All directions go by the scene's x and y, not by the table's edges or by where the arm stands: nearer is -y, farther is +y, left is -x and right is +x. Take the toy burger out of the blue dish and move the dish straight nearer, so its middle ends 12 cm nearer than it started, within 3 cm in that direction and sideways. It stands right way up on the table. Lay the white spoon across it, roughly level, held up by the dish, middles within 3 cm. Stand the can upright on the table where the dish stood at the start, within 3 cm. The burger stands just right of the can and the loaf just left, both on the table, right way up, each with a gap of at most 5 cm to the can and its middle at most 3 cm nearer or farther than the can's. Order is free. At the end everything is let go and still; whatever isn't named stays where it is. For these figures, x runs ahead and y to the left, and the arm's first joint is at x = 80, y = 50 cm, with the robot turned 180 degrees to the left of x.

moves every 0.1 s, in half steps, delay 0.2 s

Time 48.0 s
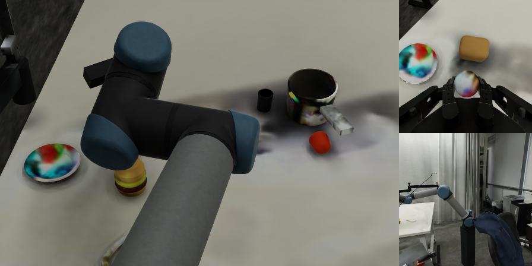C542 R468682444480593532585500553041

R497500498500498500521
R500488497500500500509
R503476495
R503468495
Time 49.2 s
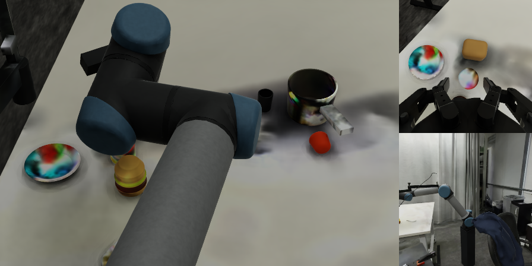C542 R469673441480593530585501553068

R508460496
R508460496
R508458496
R507468497
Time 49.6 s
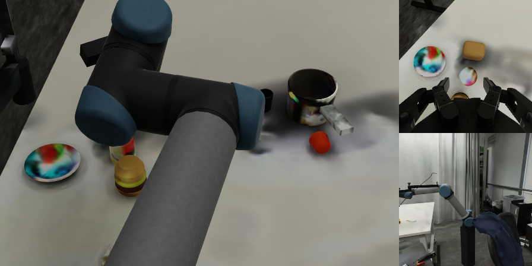C542 R469668440480593530585501553068

R504478501
R504488501
R504488501
R503490500
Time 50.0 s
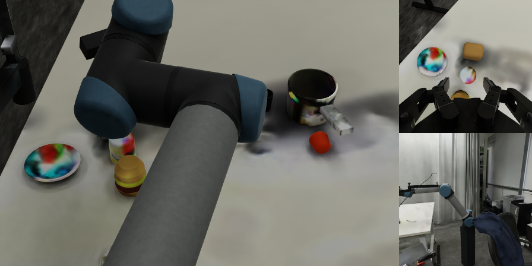C542 R470665440480593531585501553068

R502490501
R502494501
R502496501
hold
